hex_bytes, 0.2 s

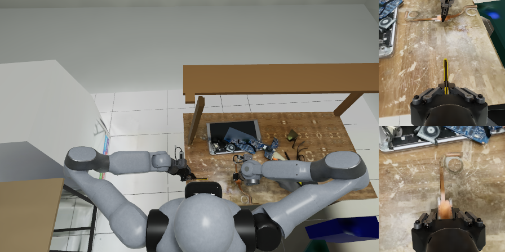R 267 1241 385, 0 98 17, 100 1 -4, 33. L 23 1242 393, 56 83 -2, -5 0 -100, 9. Camera 1254, -1 86 51, 100 1 0

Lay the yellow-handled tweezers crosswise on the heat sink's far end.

800800800800800800FFF8CF7AD7A68037FC7F5FFF
